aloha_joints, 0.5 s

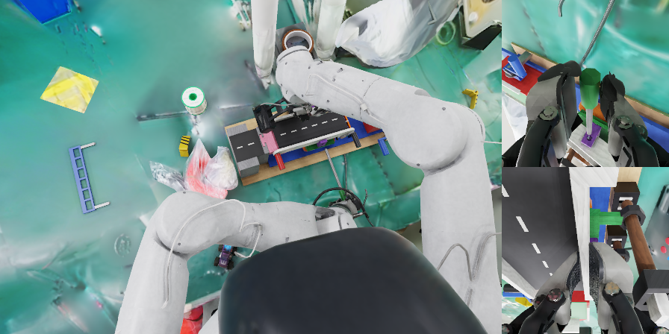R joints 21 -79 -55 -62 -5 -45 44, 511 -199 125, 0 -14 -99, 100 7 -1, 7. L joints 5 -110 27 -84 79 -32 -41, 243 -252 100, 29 -46 -84, -6 87 -49, 16. Camera 193 25 1044, 21 -5 -98, -25 -97 0
[0.089, -1.925, 0.466, -1.473, 1.379, -0.557, -0.716, 0.13, 0.370, -1.383, -0.964, -1.087, -0.095, -0.794, 0.760, 0.06]

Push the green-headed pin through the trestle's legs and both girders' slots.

[0.110, -1.900, 0.439, -1.462, 1.424, -0.590, -0.703, 0.07, 0.376, -1.403, -0.972, -1.095, -0.076, -0.773, 0.797, 0.00]
